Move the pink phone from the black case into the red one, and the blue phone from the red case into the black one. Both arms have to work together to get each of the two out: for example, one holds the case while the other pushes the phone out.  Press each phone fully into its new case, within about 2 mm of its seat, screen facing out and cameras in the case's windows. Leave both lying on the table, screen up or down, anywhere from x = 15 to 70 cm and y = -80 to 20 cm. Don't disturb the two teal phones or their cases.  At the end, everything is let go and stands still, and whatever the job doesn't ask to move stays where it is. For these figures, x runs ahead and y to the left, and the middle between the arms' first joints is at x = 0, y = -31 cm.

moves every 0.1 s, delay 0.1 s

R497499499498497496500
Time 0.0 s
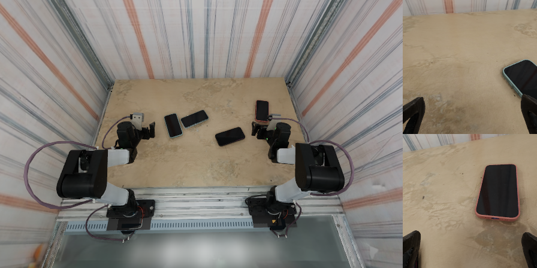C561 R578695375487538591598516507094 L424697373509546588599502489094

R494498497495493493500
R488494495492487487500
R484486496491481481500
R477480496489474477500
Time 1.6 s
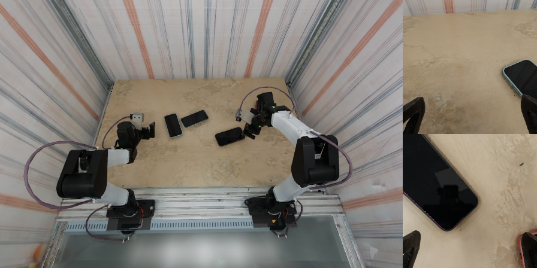C561 R553691372470590530530479593094 L424697373509546588599502489094

R477510472483459493500
R480508472484463495500
R481507474484467497500
R484504475486472498500
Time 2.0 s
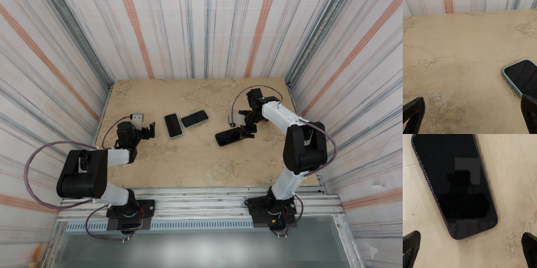C561 R547694370472595510496488599094 L424697373509546588599502489094

R486503477487476499500
R489501478488481500500
R491500480489484500500
R493499482490489501500
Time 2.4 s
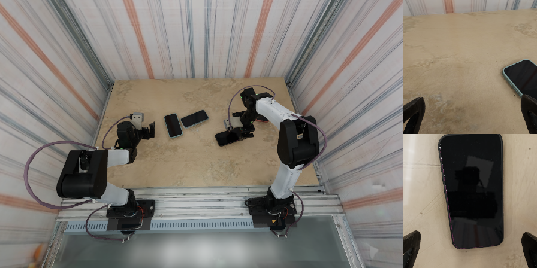C561 R542697368475597497471496596094 L424697373509546588599502489094

R495498483491493501500
R495498484492495502500
R495498485492496502500
R495498486492497502500
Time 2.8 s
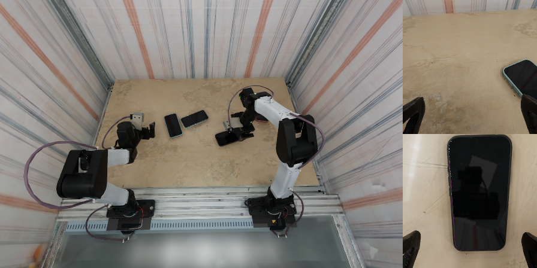C561 R542697367476597494466498594094 L424697373509546588599502489094

R495498486492497502500
R495498486492498502500
R495497487492498502500
R495497487493498502500
R495497487493498502500
R495498487493498502500
R495498487493498502500
R495498487493498502500
R495498487493498502500
R495498487493498502500
R496498488493498501500
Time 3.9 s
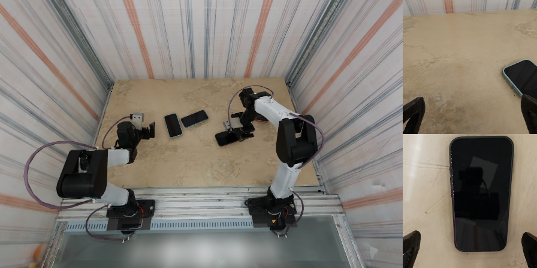C561 R542697366475597492465499594094 L424697373509546588599502489094

R497498490494498501500
R499499492496499501500
R500500494497499500500
R500500495
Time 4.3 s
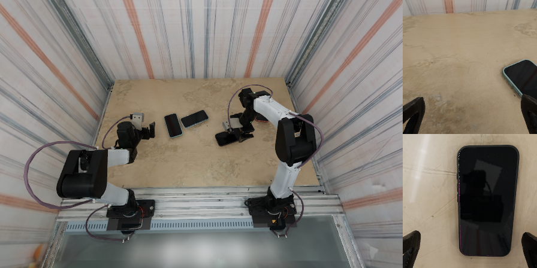C561 R541697365474596489464502593094 L424697373509546588599502489094

R500500496
R500500496
R500500496
R500500496
R500500497
R490504497
R480508497
R469513498
R464515502500500500500
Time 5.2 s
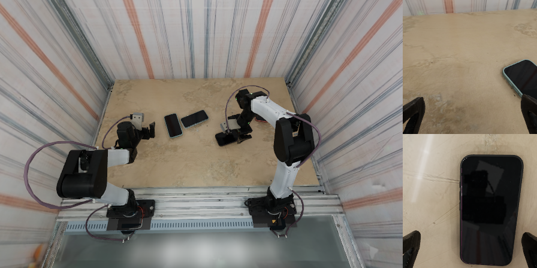C561 R537698363475596485461504592094 L424697373509546588599502489094

R467514507
R472513511503503501500
R481512511503504502500
R487513511503504502500
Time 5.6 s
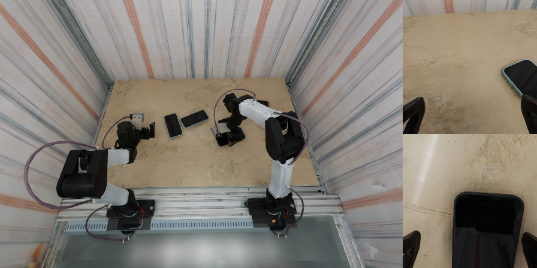C561 R527703361477596483459506591094 L424697373509546588599502489094

R493514510503504502500
R495516508502503501500
R498518506501503501500
R501519503500503500500
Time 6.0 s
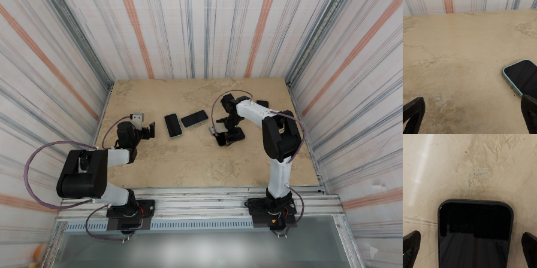C561 R525706364476596485460504591094 L424697373509546588599502489094

R502516501500503500500
R502512500500503500500
R502509500500503500500
R502508500500503500500
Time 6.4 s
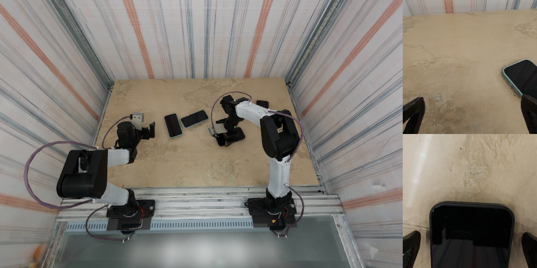C561 R525708365475596486460503592094 L424697373509546588599502489094

R503508499499503500500
R503508498499503500500
R503508498499503500500
R503508498499503500500
R503508499499503500500
R503508499499503500500
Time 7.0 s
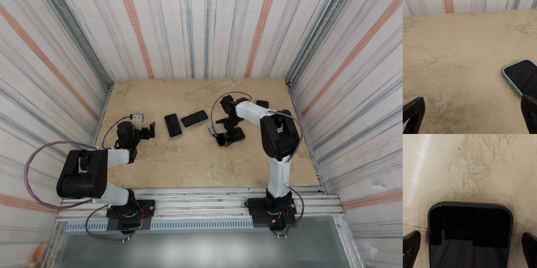C561 R525709365475596486460503592094 L424697373509546588599502489094

R502506499
R501505499
R502505499
R502505499
R502505499
R502505499
R502505499
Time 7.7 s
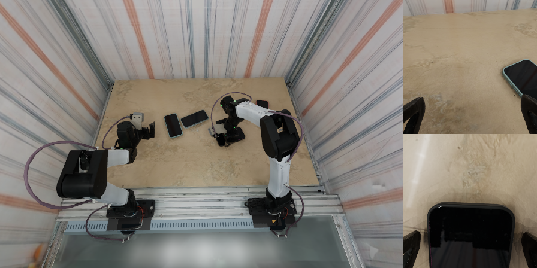C561 R525709364475596486461503592094 L424697373509546588599502489094

R502504499
R501503500
hold
hold
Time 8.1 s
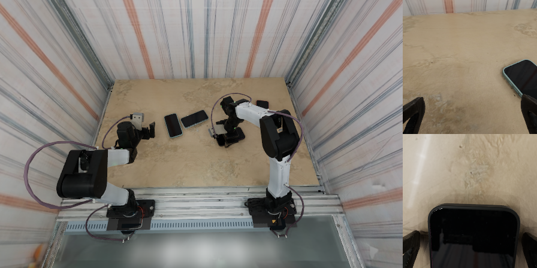C561 R525710364475596486462503592094 L424697373509546588599502489094

hold
hold
R500501500500500500461
R500501500500500500461
R500501500500500500480
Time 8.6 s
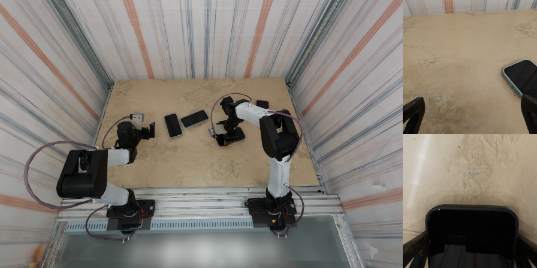C561 R525710364475596486462503592075 L424697373509546588599502489094

R500500499500500500481
R500500499500500500481
R500489499
R501478499
R497459503500506503490
R494440507499512505490
R486429516501524512490
R481427522502533517490
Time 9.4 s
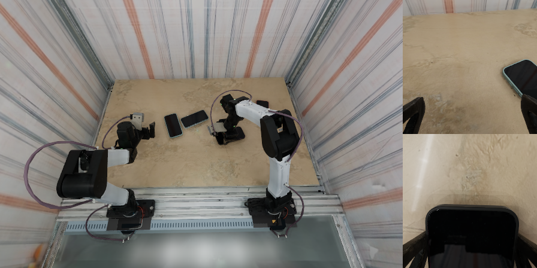C561 R523705365472595486468505595075 L424697373509546588599502489094

R479428523500540520490
R476427528501543522490
R471426534501544526490
R469424538501545528490
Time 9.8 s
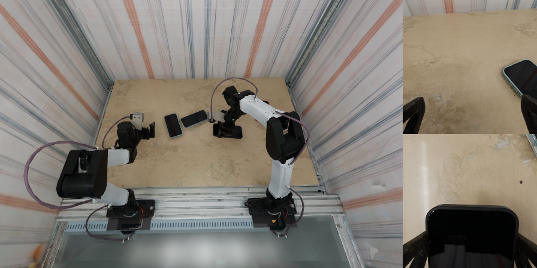C561 R520695369459591492498508600075 L424697373509546588599502489094

R468423542500543532490
R468421544499542534490
R467420545497539537490
R467418545496537539490
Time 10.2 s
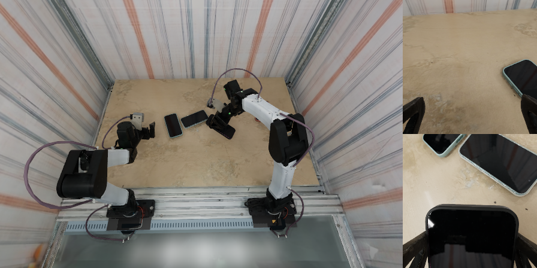C561 R513686377439579508542524587075 L424697373509546588599502489094

R466417545494534541490 L505493504501499495500
R465416545493531542490 L509486508501498489500
R466419544490527544490 L517473516502497479500
R466423543488523545490 L524458524504496471500
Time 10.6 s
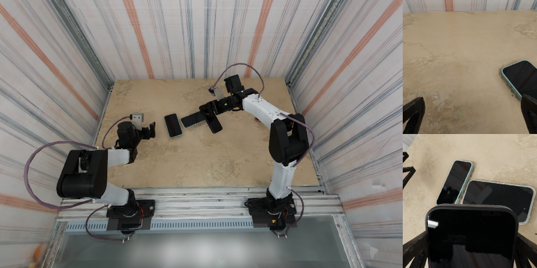C561 R506677387424561523559551562075 L426697373510547588599497490094

R465429544485518545490 L531445531506495463500
R465437544482514545490 L535440533505495457500
R466441543482510542490 L537442532503496453500
R468436540484506540490 L537446532501497450500
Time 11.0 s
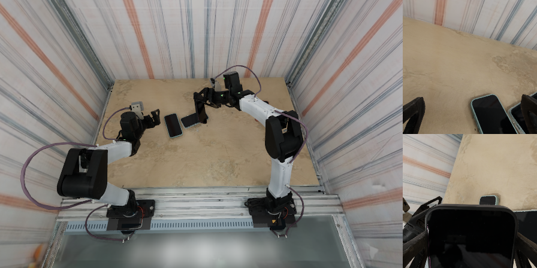C561 R497672396412538529547583531075 L436684382519537591594466495094

R471430535489503537490 L538454532498499449500
R474428530492500535490 L539461531496501449500
R478432523496499530490 L539463530496503451500
R482437519498499526490 L538462529497504452500
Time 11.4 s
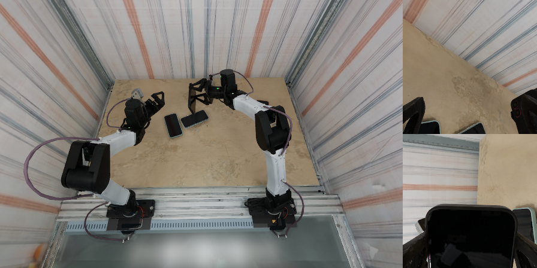C561 R490670405407522530524597506075 L447672392529527592572431498094

R487442514502499521490 L535464527497505456500
R490444511505499518490 L532463524499506459500
R493446507509499514490 L529465520500506464500
R495449505512499511490 L528467517501506469500
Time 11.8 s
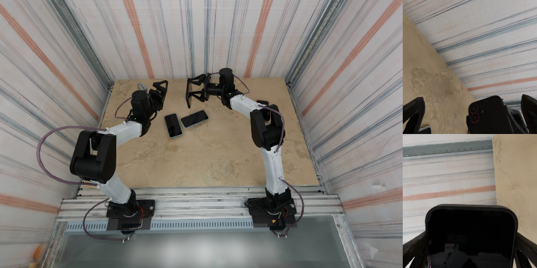C561 R486667410405509529507599490075 L459664401539518590534406504094

R496451503514500509490 L529471511502507475500
R496453503515500508490 L531473507503508480500
R497455503515500507490 L531477502503508486500
R497456503515500506490 L531479499504508490500
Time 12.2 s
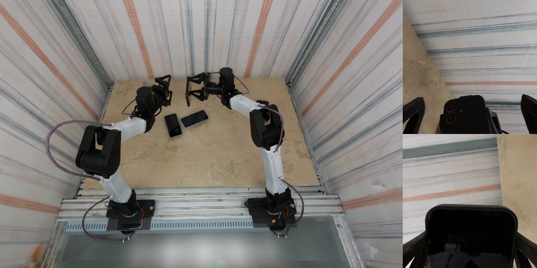C561 R485666410404507528504599488075 L466660403546512588512401507094

R497457503515500506490 L530480496505508494500
R497457504515501506490 L529482495505508495500
R497458503515501506490 L526483496506507497500
R497458504515501506490 L523483497506507497500
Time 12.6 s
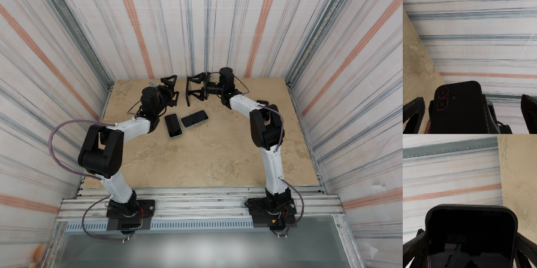C561 R485665410404507528503599488075 L474659401551510586507401508094

R497458504515501506490 L516483499506505497500
R497458504515501506490 L511483501506504497500
R497458504515501506490 L509483502506503498500
R497458504515501506490 L508483502506503498500
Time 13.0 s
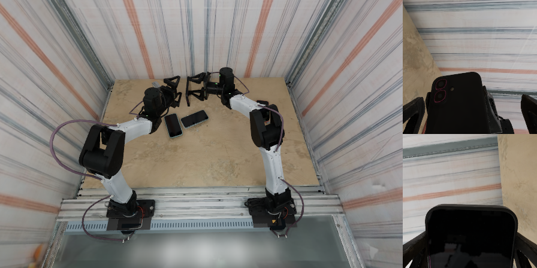C561 R485665410404507528503599488075 L476659400553510584507401507094

R497461503514501506490 L508483502506503498500
R498471501511501504490 L508483502506503498500
R499481500507501503490 L508483502506503498500
R499486499505501502490 L508483502506503498500
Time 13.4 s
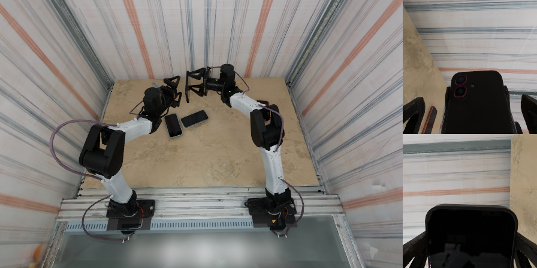C561 R485658411404501528500600497075 L477659400553510584507400507094

R499487499505501502490 L507485502505503498500
R499487499504501502490 L505491501503502499500
R499488499504501502490 L503497500
R499488499504501501490
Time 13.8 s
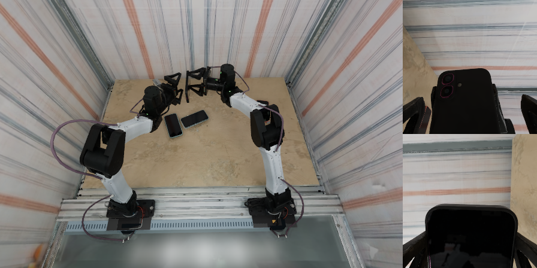C561 R485658412404500528499600498075 L478655401555505583505400503094

R499488499504501501490
R499489499504501501490
R499489499503501501490
R499489499503501501490
R499489499503501501490
R499489499503501501490
R499489499503501501490
R499489500503501501490
R500489500503501501490
R501489500503501501490
R501489500503501501490
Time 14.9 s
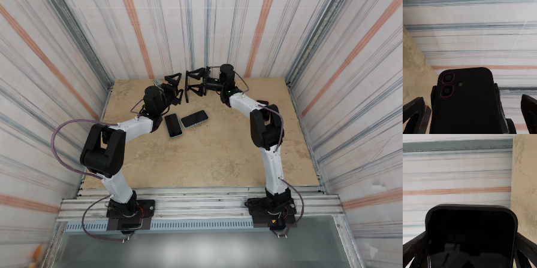C561 R484658411404500528499600498075 L479655401555505583505400503094

R501489500503501501490
R501490500503501501490
R501489500503501501490
R501489500503501501490
R501490500503501501490
R501490500503501501490
R501490500503501501490
R501490500503501501490
R501490500503501501490
R501490500503501501490
R501491500
R501492500
R501492500
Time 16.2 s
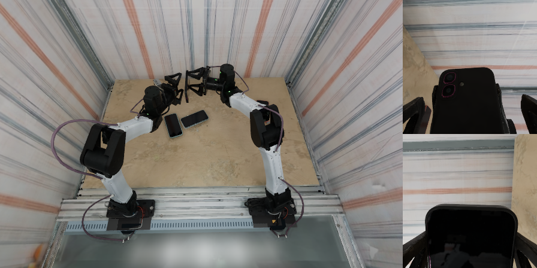C561 R484657411404499528499600500075 L479655401555505583505400503094

R501493500
R501493500
R501493499
R501493499
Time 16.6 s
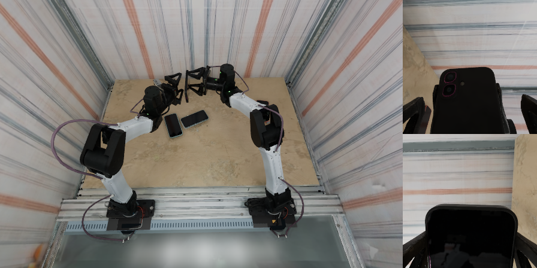C561 R484657411404499528499600500075 L479655401555505583505400503094

R501493499
R501493499
R501493499
R501493499
R501493499
R501494499
R501494499
R501496499
R500498500
hold
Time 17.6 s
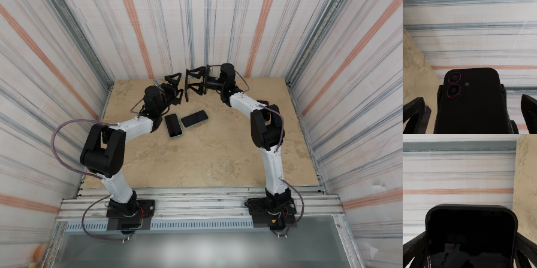C561 R484656411404498529498600501075 L479655401555505583505400503094

hold
L504500499500501499500
L508500497499501498500
L511500495499502498500
L512500494498502497500
L511500495499502498500
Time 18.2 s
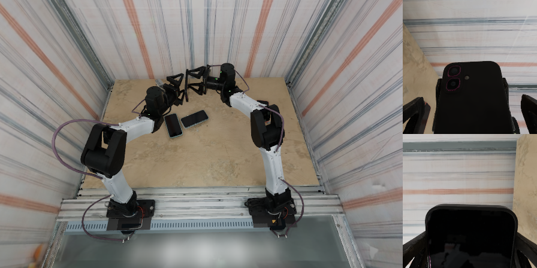C561 R484655411404498529498600501075 L481655400557505582505400503094

L510500495
L509500495499501499500
L508501496499501499500
L503501498
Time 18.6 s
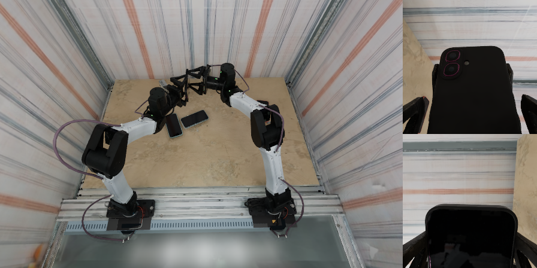C561 R484655411404498529498600501075 L486655397560505580504400503094

hold
L498501501
L498501501
L498501501
L498501501
L498501501
L498501501
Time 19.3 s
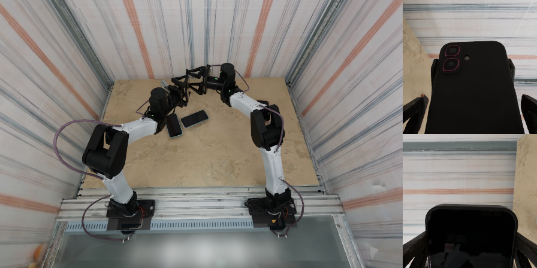C561 R484655411404498529498600501075 L487655397561505579503400503094

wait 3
L499501500500499500462
L499501500500499500462
L499502500499500500480
L499502500500499500481
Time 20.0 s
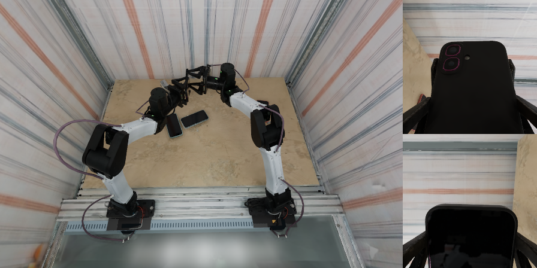C561 R484655411404498529498600502075 L487654397561504579502400503075

L499502500500499500481
L499502500500499500481
hold
L499502500
R500501499499500500519
R500501499499500500519
R500501499499499500515
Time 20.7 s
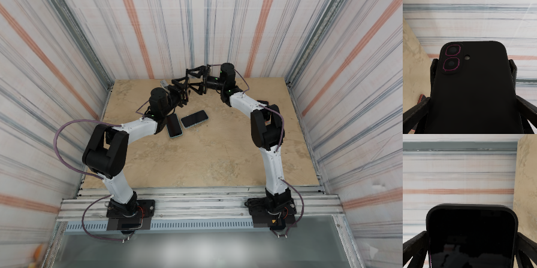C561 R484655411404498529498600502085 L487655397560505580503400504075

R500504500 L499497499
R500505500 L499498499
R500505500 L499498499
R512507500 L499498498
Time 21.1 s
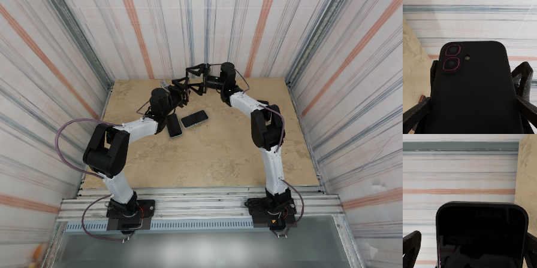C561 R484654411404497529498600502092 L487655397560505580503400504075

R523509500 L499499498
R542512500497500499500 L499499499
R558514499496500498500 L499499499
R569516499491503495500 L499502495501501506490
R570520497486504492500 L501506491503503511490
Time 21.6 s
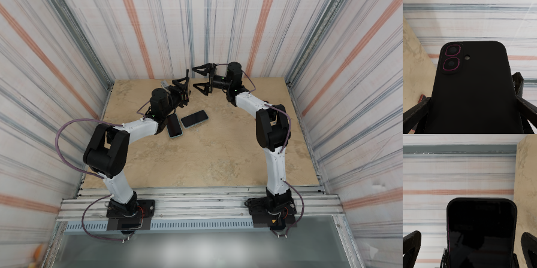C561 R494652412405497531498600502092 L487655397560504580503400504075

R563529491479505489500 L505511484506505520490
R558539488472504486500 L509511477509508528490
R554552484466505483500 L514511469513512535490
R553560481462506481500 L516508463516515539490
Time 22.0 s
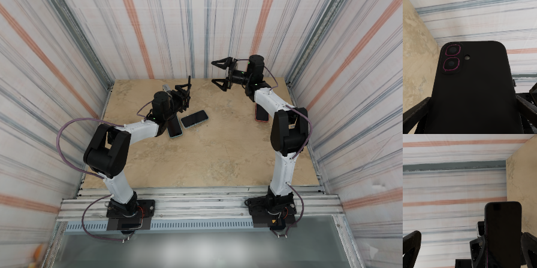C561 R515647411409507541505600494092 L488665394561516578521402504075

R546561477462506480500 L516505460520518541490
R540558473463507478500 L516506460521520542490
R531558467463506477500 L516511461522523541490
R524559462463506476500 L515517461522524541490
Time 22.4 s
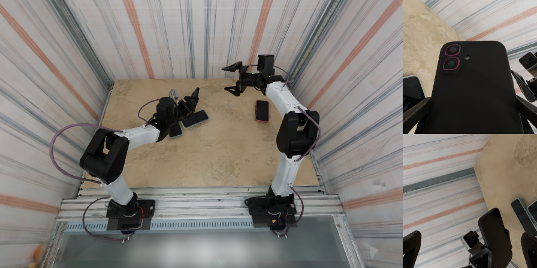C561 R527653408415530543518594470092 L490673385563530572552415490075

R516562457463505474500 L515521461522526540490
R509566453463504473500 L516521460522528539490
R497567449463502473500 L515520462522529537490
R487571446463500473500 L515520464522530534490
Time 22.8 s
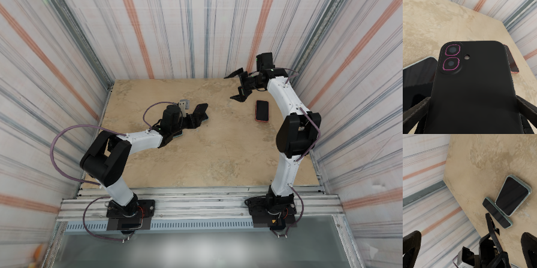C561 R532661400430560538535576445092 L493687374563548562577450461075

R483572447464500474500 L513520467520529531490
R484574451464501475500 L511521470519528528490
R489574457465502477500 L510521474516525524490
R493573462467503480500 L508523477513523522490
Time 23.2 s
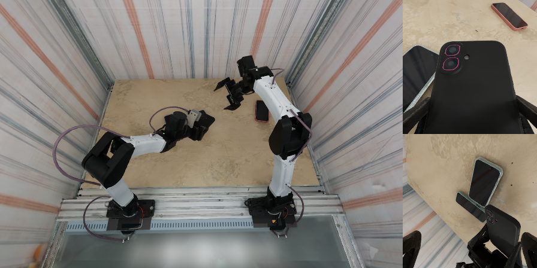C561 R522668389443579525550557435092 L495695366562556554573482435075

R497566465470503483500 L506525481510519518490
R499559467473503485500 L504527484507516515490
R498554469475503487500 L501528488505511511490
R497554469475502488500 L501525492503508507490
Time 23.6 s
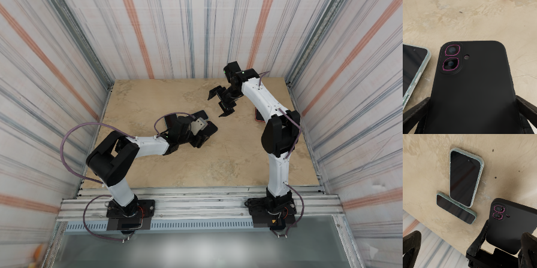C561 R516675383452586516554543428092 L497702362561562549563500422075

R496555469475502488500 L501519496503505503490
R496555468475502488500 L503511499504504500490
R496555468475502488500 L504501501504503498490
R496553467475502488500 L505494502504503497490
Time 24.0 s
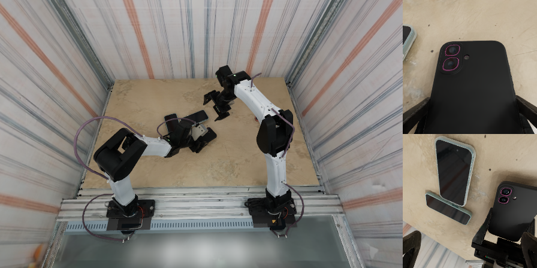C561 R511680380455589510556536425092 L495710360559567546560503420075

R498551469476502489500 L505491502504503497490
R501550470477501489500 L504492501504503498490
R507546473479501489500 L503494500503503499490
R510542476480501490500 L503495500503503499490
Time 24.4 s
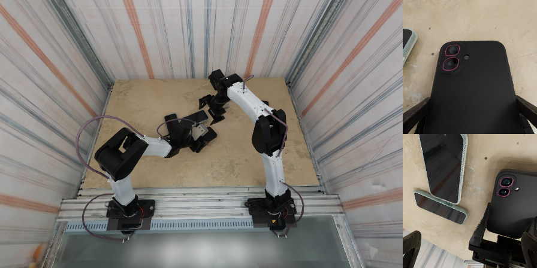C561 R506683377457590505556531423092 L496710360559565547560503420075

R513540477481501490500 L503495500502503499490
R513539477481501490500 L503495500502502499490
R513540477481501490500 L503495499502502499490
R513541477482501490500 L503495499502502499490
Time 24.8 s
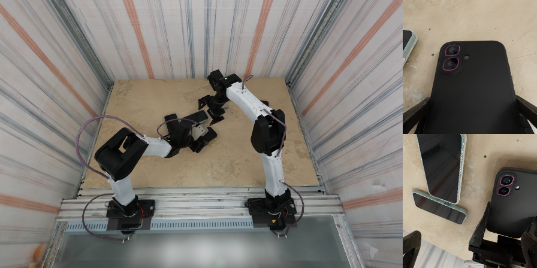C561 R506683377458591504556530423092 L496710360559565547560504420075

R513541477482501491500 L503495499502503499490
R513541477482500491500 L502495500502502499490
R513541477482500491500 L502495500502502499490
R513541477482500491500 L502495500502502499490
R513541477482500491500 L502495500502502499490
R513541477482500491500 L502495500502502499490
R513541477482500491500 L502495500502502499490
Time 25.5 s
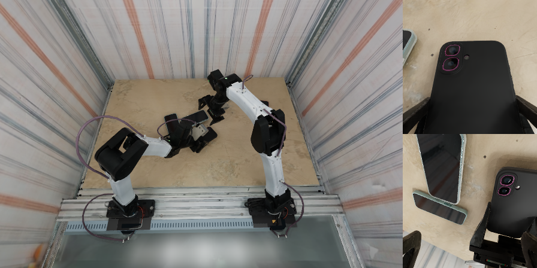C561 R506683377458591504556529422092 L496710360559565547559504420075

R512539477482500491500 L502496500
R511532480485500492500 L501496500
R509520484489500494500 L501497500
R507509488493500496500 L501498499
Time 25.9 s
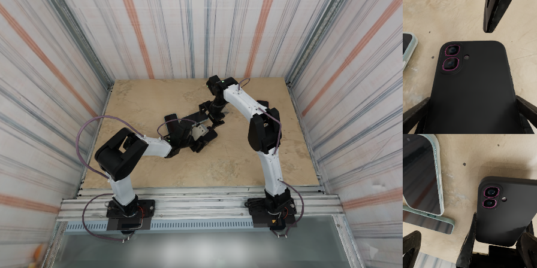C561 R507691374463593495557519420092 L496710361560564548559506419075

R507507489494500497500 L501498499
R506507489494500497500 L501498499
R506507489494500497500 L501498499
R506507489494500497500 L501498499
R506507489494500497500 L501498499
R506507489494500497500 L501498499
R505506491495500498500 L501497500
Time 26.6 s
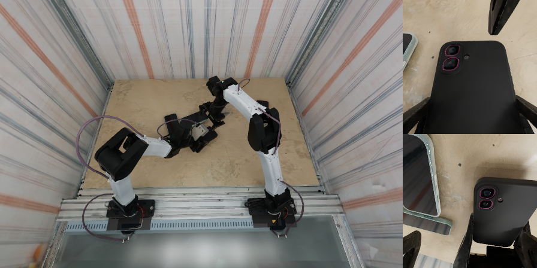C561 R508692374464593494557517420092 L496710361560564548559506419075

R504504494496500498500 L501498500
R503503497 L501497500
R502503498 L501498500
R501502500 L501497500
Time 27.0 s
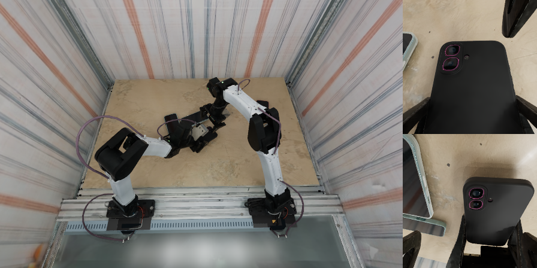C561 R509692371465593490557513419092 L496710361560564548559506419075

R501502500 L501497500
R501502500 L501497500
R501504500500500500460 L501497500
R501506500500500500460 L501498500
R500509501500500500460 L501497500
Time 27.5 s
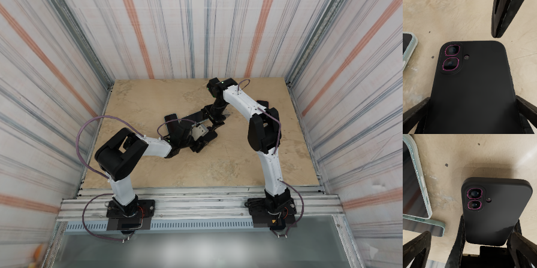C561 R509693371466593489557512419064 L496710361560564548559506419075

R498509504501499501460 L501498500
R497511505502499501460 L501498500
R497515506503499501475 L501497500
R497516506503499501493 L501497500
